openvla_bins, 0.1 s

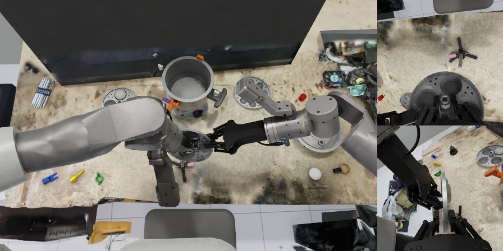R 48 37 652, -90 21 38, 13 -71 69, 16. L -2 61 671, 27 26 93, -96 6 26, 18. Camera 849, 0 -34 -94

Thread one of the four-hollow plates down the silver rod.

132 127 126 128 128 128 58 128 128 128 128 128 128 0
